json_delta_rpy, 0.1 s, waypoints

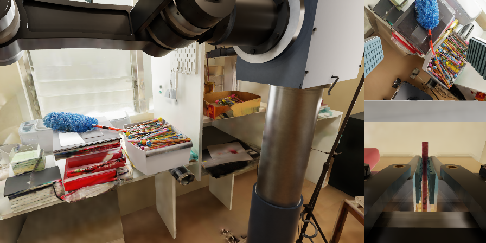R 680 -268 481, 97 -21 -11, -21 -98 2, 6. L 297 493 616, 55 -2 -84, 50 -79 34, 84. Camera -302 599 517, 78 -54 -33, -57 -82 0

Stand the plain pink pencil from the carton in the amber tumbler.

{"right": {"position": {"x": -1.4, "y": 0.6, "z": -19.5}, "rotation": {"roll": 0.4, "pitch": 0.7, "yaw": -0.3}, "grip": 0.03}, "left": {"position": {"x": -0.2, "y": 0.0, "z": -0.2}, "rotation": {"roll": 0.1, "pitch": 0.0, "yaw": 0.0}}}
